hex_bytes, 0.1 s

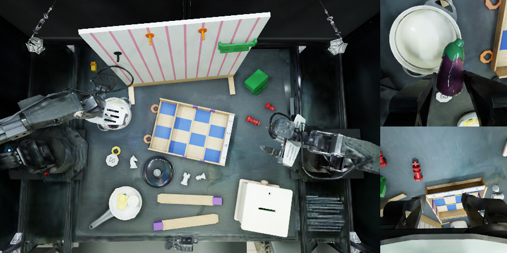R 263 723 40, -54 83 15, -37 -8 -93, 59. L -244 733 100, 9 100 1, 97 -8 -23, 31. Camera 855, 1 99 11, 100 -1 0

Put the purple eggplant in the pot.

8008008008008008000008087DE80980D7FB802FFF
